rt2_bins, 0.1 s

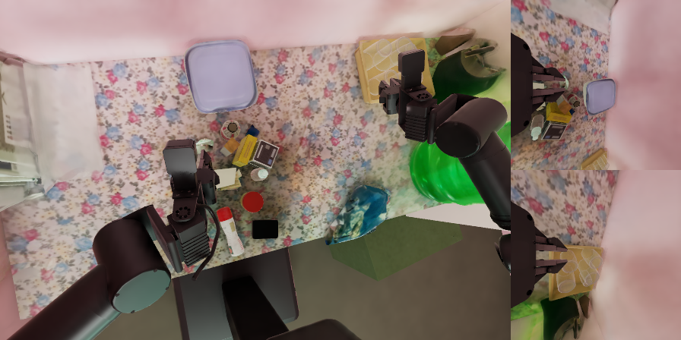R 503 -437 143, 58 -36 -74, 1 -90 44, 17. L 380 114 176, 62 -20 -76, -10 -98 18, 15. Camera 327 145 782, 1 -24 -97, -18 -96 24

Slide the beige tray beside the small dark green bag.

0 128 127 128 128 128 128 213 128 128 128 128 128 128 218
